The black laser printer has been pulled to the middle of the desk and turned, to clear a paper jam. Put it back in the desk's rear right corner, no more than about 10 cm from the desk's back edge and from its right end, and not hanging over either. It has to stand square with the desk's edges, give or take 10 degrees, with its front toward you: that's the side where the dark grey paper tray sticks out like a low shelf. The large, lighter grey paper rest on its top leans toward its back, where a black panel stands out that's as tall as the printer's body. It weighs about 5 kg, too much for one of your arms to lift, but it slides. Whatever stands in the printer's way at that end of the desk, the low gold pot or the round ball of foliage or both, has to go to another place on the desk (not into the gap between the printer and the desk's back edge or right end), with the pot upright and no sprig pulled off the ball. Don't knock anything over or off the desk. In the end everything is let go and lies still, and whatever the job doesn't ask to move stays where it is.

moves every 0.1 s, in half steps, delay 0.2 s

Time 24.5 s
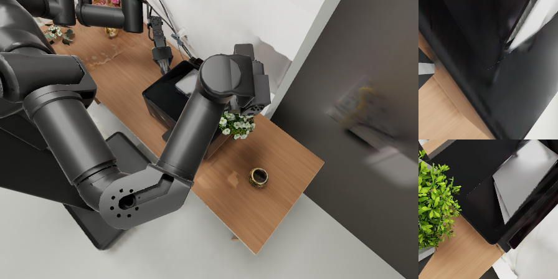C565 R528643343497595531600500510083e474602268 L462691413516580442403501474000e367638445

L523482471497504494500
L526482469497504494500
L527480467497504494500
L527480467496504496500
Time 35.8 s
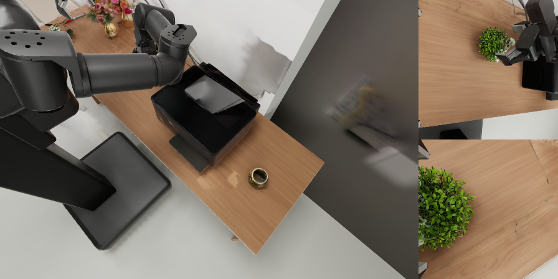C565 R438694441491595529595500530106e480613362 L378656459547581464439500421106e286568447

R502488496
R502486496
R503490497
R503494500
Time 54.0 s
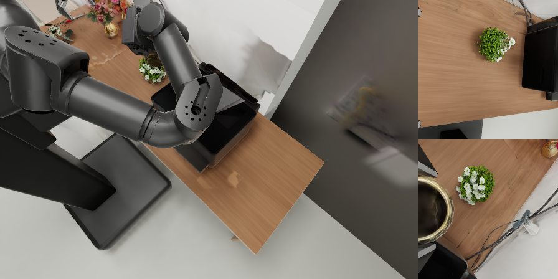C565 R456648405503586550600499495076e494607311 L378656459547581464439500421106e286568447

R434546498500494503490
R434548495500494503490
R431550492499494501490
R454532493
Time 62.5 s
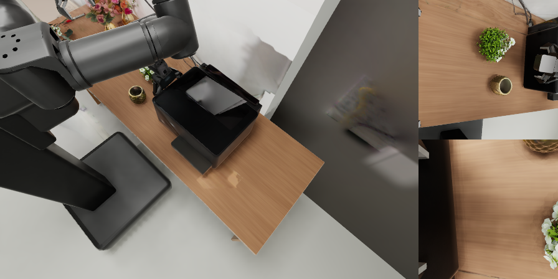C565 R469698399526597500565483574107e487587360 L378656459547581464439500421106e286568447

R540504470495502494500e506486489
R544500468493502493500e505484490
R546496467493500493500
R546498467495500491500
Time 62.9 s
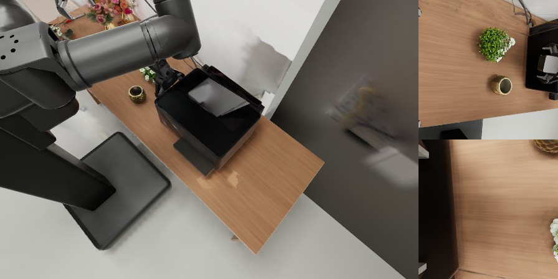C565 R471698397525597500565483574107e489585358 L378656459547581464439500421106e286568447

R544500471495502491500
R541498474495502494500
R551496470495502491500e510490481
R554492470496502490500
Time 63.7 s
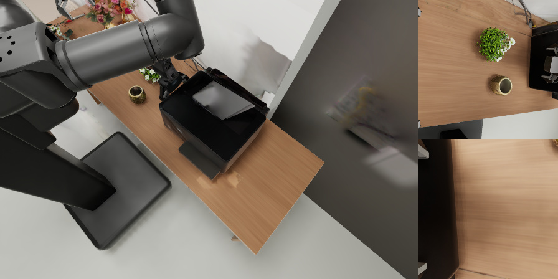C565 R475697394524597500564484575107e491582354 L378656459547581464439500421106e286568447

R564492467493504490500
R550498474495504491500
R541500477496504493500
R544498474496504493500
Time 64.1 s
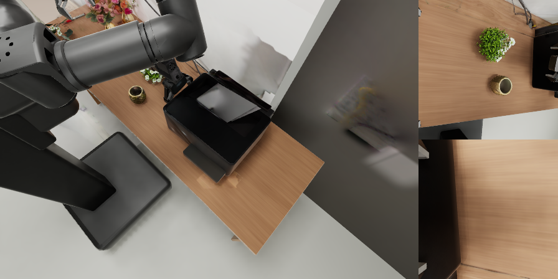C565 R481696391525597500563484576107e492580351 L378656459547581464439500421106e286568447

R548496473495504491500
R560492468496504490500e510490472
R560492468496504490500
R576490462495504486500e512488465
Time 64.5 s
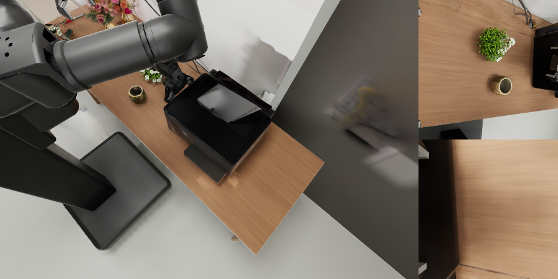C565 R481696391524597500563485576107e492579350 L378656459547581464439500421106e286568447

R564492464495504488500
R587488454494504484500e513490461
R569492460494506487500e510496469
R602484446494506481500e515488454
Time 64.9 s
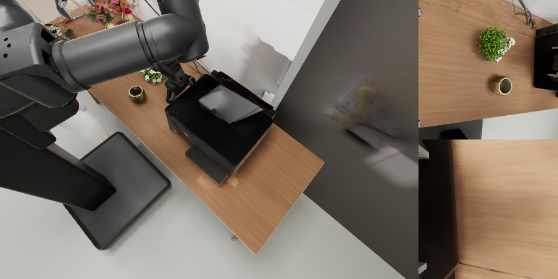C565 R481696391522598501563485577107e493578348 L378656459547581464439500421106e286568447

R572490457494506487500
R608484441494508481500e516482448
R575486454495508488500e511490461
R569490460494506487500e510494467
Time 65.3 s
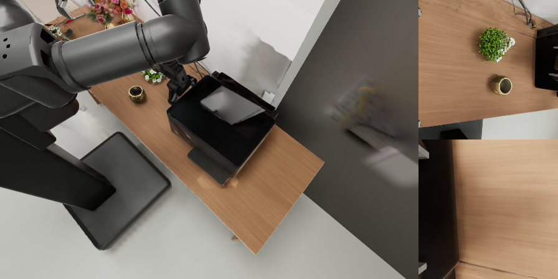C565 R486695389523597501562484577107e493577346 L378656459547581464439500421106e286568447

R556494463496508490500
R585490451495510486500e511492458
R562490461493508490500
R573492456492508488500e509496465
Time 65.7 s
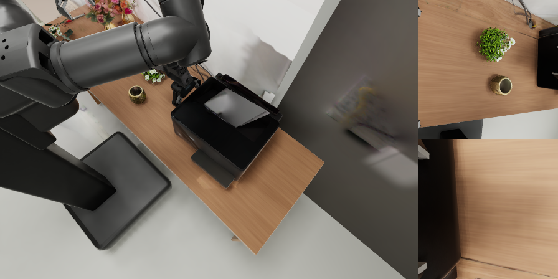C565 R489695387524597501562484577106e494576343 L378656459547581464439500421106e286568447

R563494462495506488500e509500468
R550502469496506490500
R537504475496504496500
R540500472495506494500
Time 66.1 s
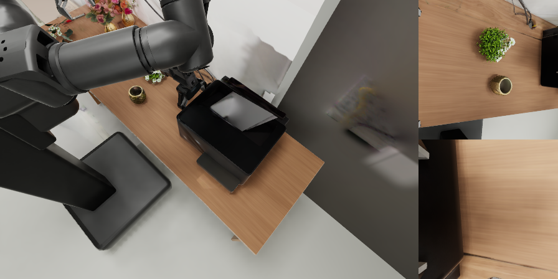C565 R495694383526596500563483576106e495575339 L378656459547581464439500421106e286568447

R546496470495506491500
R547492469495506491500
R546496470496506493500
R541500474496506493500
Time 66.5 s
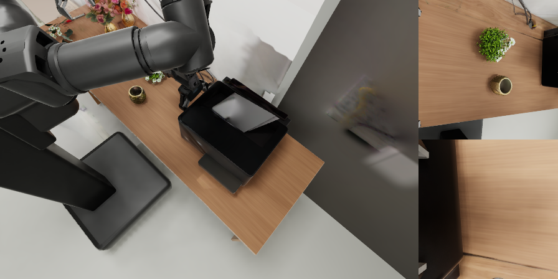C565 R497694382526597500563483576107e496574337 L378656459547581464439500421106e286568447

R541502474496506493500
R546498470496506493500
R548496467495506491500
R548492467495506491500
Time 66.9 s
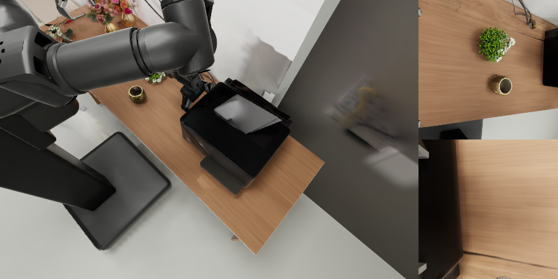C565 R499693381525597501563483576107e496573335 L378656459547581464439500421106e286568447

R544492471495506494500
R544494471496506493500
R545498473496506493500
R545502473496508493500
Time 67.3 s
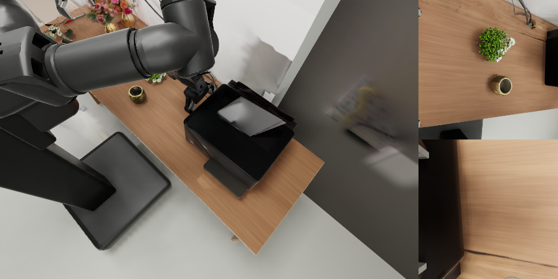C565 R503692379526597500563483576107e496572332 L378656459547581464439500421106e286568447

R545498473496508493500
R550494469495508491500
R551492467495508491500
R562490461493508490500e502496472
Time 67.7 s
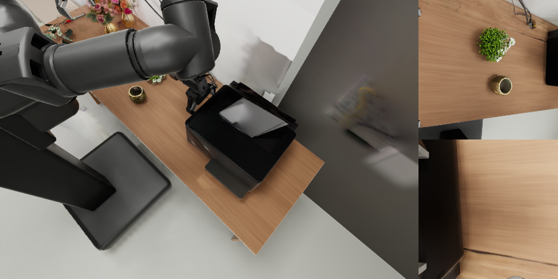C565 R504692378525597501563483576107e496571330 L378656459547581464439500421106e286568447

R561490464495508488500
R553496469496508490500
R544500474496508493500
R545498473496508493500
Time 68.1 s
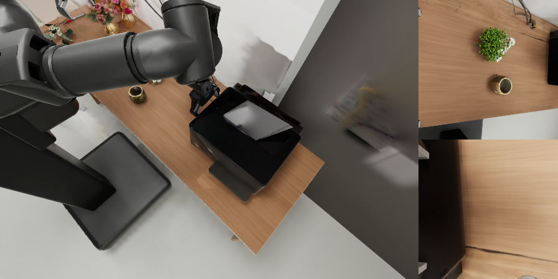C565 R508691375526597500563483576107e496571327 L378656459547581464439500421106e286568447

R550494469496508493500
R551490467495508491500
R550490469495508491500
R545494473496508493500
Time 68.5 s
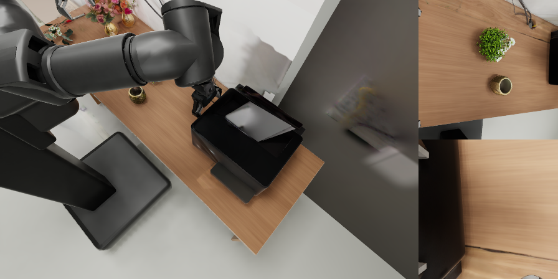C565 R511691374526597500564483575107e496570325 L378656459547581464439500421106e286568447

R542496475496508493500
R542498475496508493500
R544496474496506493500
R544492471498506491500
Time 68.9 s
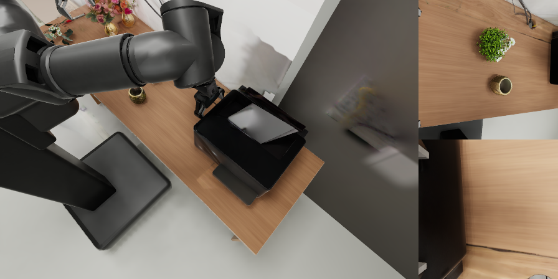C565 R513690372526597499564484575107e496569324 L378656459547581464439500421106e286568447

R542494475496508490500
R535496479496508493500
R529494482496506493500
R529492482496506493500
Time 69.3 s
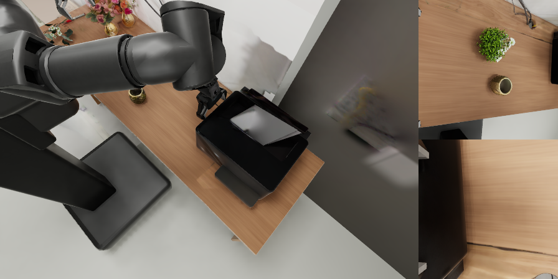C565 R515689371526597499564483575107e496569322 L378656459547581464439500421106e286568447

R500500500500500500500
R500500500
R501500499
hold
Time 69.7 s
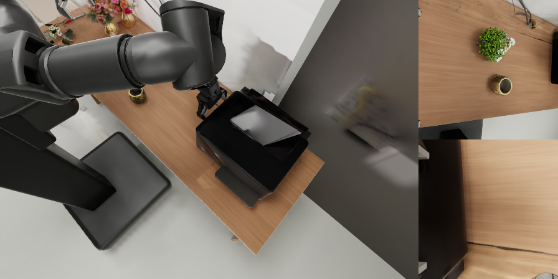C565 R515689371526596499564483575106e496569322 L378656459547581464439500421106e286568447

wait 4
R514500498500502497500
R527500497499502496500
R536498498497504494500
R543494497497506494500
R553490493498508491500
R563488486498510489500
R565490482498510489500
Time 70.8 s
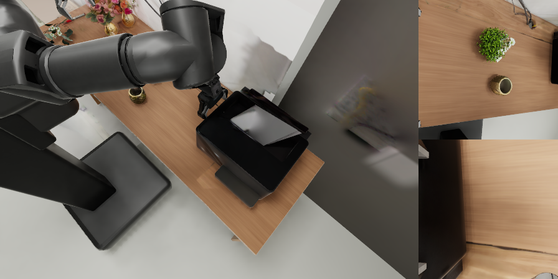C565 R516689372525597499565485575107e496569323 L378656459547581464439500421106e286568447

R562492482498508491500
R556496482498506491500
R558496480496506490500
R554492473496506490500
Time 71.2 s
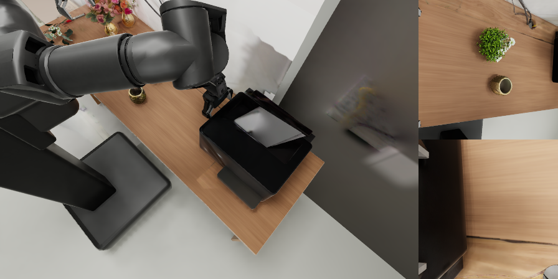C565 R521689372525597498567485573107e496569322 L378656459547581464439500421106e286568447

R548490470496506490500e501504477
R551490465498506489500e500504470
R549492464499506490500
R540496467496506493500
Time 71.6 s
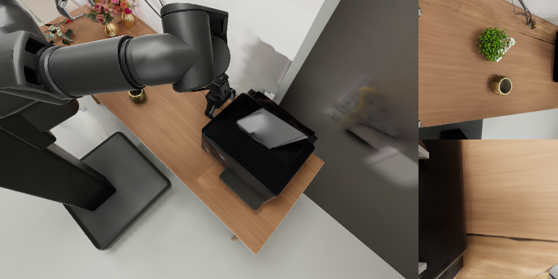C565 R524688370525597498567484573107e496569321 L378656459547581464439500421106e286568447

R536496468496506493500
R539494465496506493500
R540496464496506493500
R540494467496504493500e500510473
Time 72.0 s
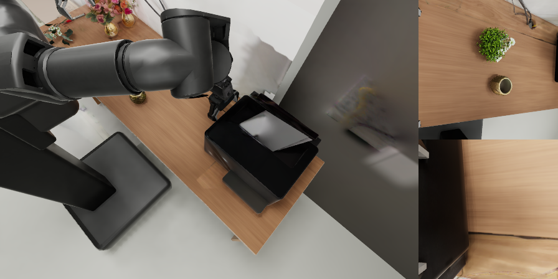C565 R526688368526596498567483572107e496569317 L378656459547581464439500421106e286568447

R541496468496504493500e500512473
R541494468496506493500
R541492471496506493500
R540490472496506493500
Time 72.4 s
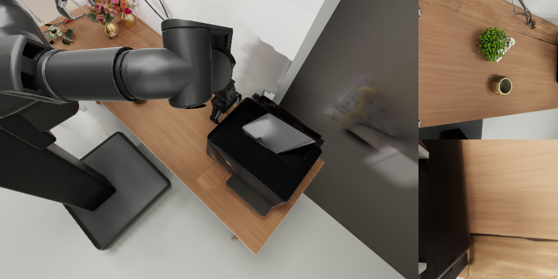C565 R528687365526597498567483573107e496570313 L378656459547581464439500421106e286568447

R537492478498506491500
R519490497498504491500
R502488511498504491500
R480484529499502493500e503504516
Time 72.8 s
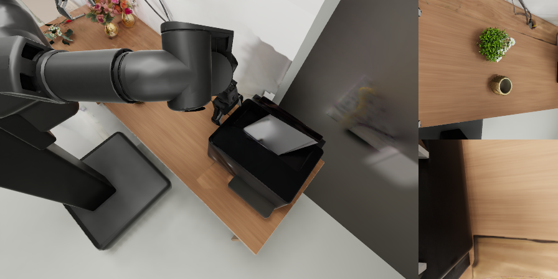C565 R530686363526597497568484572107e496570312 L378656459547581464439500421106e286568447

R457484544e503506519
R438474548
R443464541
R456466537
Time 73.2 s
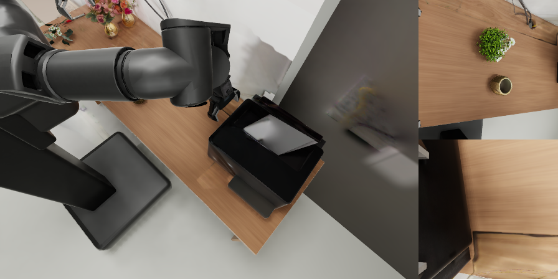C565 R525683367530595495569482570107e496570315 L378656459547581464439500421106e286568447

R457462533
R453454529
R462456526
R475464523
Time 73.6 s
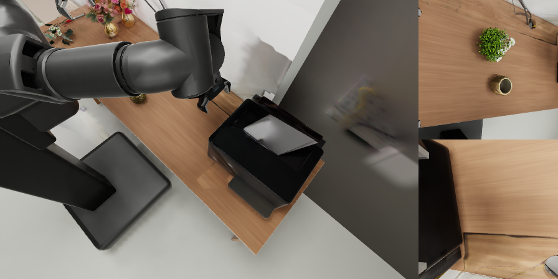C565 R516676372529595494569483570107e496567317 L378656459547581464439500421106e286568447

R485480513
R492488510
R495492507
R497490505
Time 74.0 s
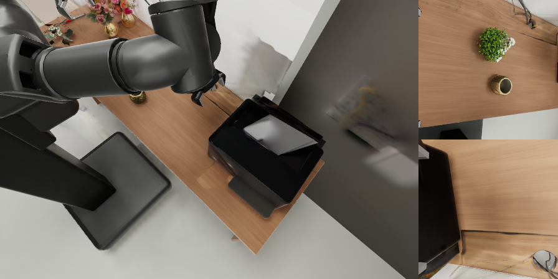C565 R512671374530595495568482571107e495564318 L378656459547581464439500421106e286568447

R500500500
R500500500
hold
R497498505
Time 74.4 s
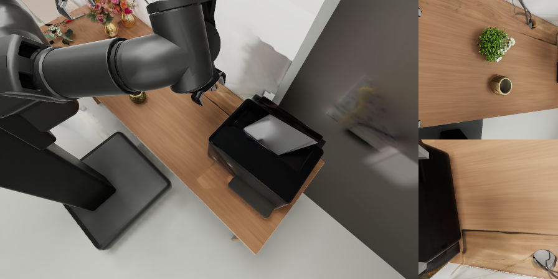C565 R512670374530595495568482571107e495564317 L378656459547581464439500421106e286568447

R497498505
R497498505
R498500504
hold
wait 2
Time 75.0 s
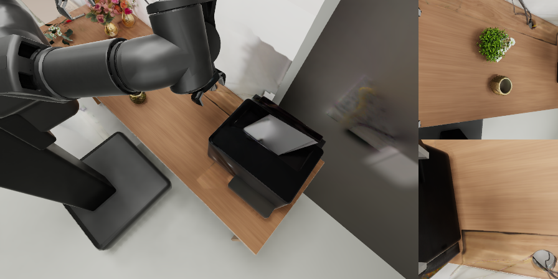C565 R512670374530595496568482571107e495563317 L378656459547581464439500421106e286568447

hold
hold
hold
hold
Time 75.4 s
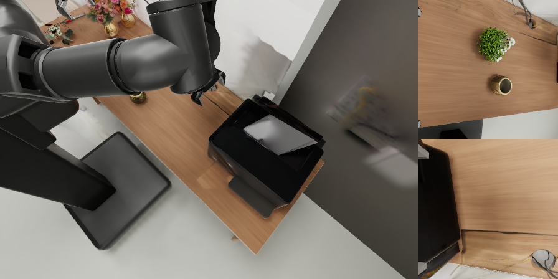C565 R512670374530595496568482571107e495563317 L378656459547581464439500421106e286568447

hold
hold
hold
hold
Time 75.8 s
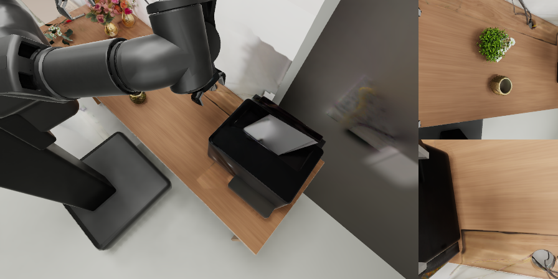C565 R512670374530595496568482571107e495563317 L378656459547581464439500421106e286568447

hold
hold
hold
hold
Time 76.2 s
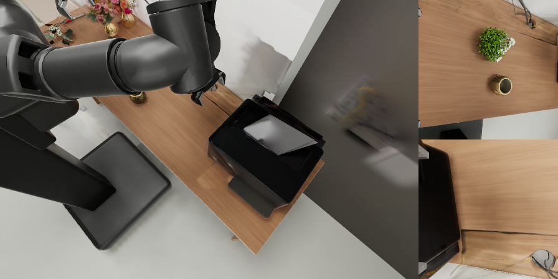C565 R512670374530595496568482571107e495563317 L378656459547581464439500421106e286568447

done
